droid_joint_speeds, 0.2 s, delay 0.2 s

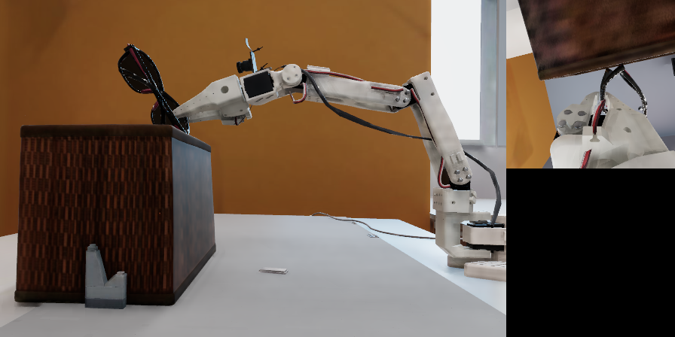R joints 1 22 -31 26 -100, 378 -15 186, 95 -3 -30, 9 97 21, 3. Camera 233 565 112, 9 -100 1, -100 -8 2

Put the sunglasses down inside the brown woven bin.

[0.00, 0.02, -0.02, 0.01, 0.01, 1.00]
